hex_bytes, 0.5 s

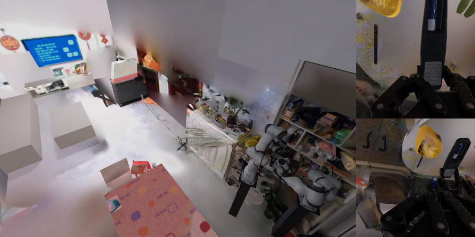R 1255 1695 1300, 46 73 50, -75 2 66, 9. L 1263 1793 1425, -2 100 2, -78 -3 62, 42. Camera 1805, 0 61 79, 100 0 0

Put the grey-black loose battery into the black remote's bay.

87F98B9637F97C67EEFEB800800800800800800FC3
